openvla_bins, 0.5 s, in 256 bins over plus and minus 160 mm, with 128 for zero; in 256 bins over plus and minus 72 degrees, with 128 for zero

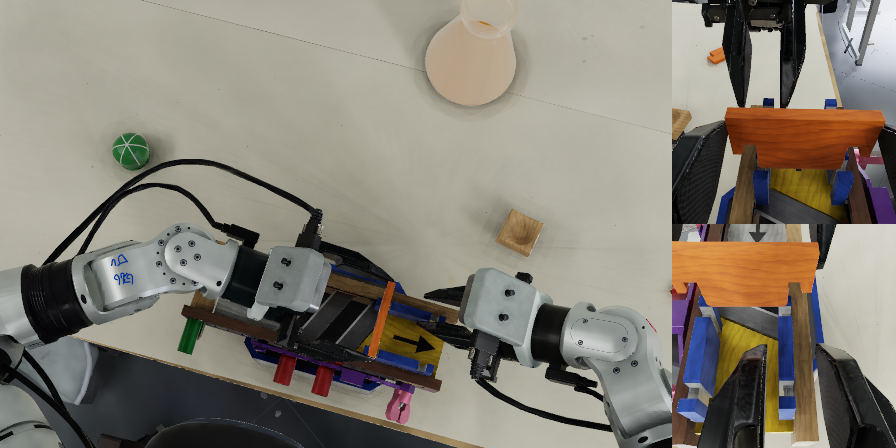R 88 79 778, -82 -11 56, 30 -92 24, 21. L 31 82 761, 92 35 19, -30 92 -25, 67. Camera 918, 0 -25 -97

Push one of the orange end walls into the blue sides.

128 128 128 128 128 128 65 129 130 131 128 128 128 80
